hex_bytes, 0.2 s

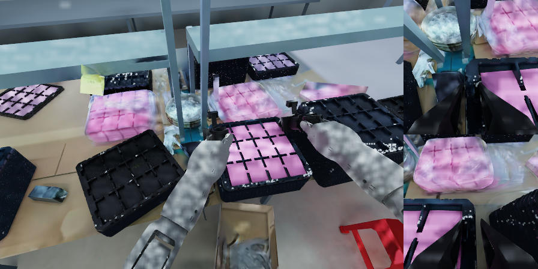R 406 658 633, -12 71 69, 99 -1 17, 36. L 47 660 563, -10 71 70, 99 -1 15, 34. Base. Head 0 50. Camera 809, 0 76 65, 100 0 0

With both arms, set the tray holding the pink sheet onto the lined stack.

9147F86DC7D684E80482B9197BF69D7C185B8117C2800800800800800
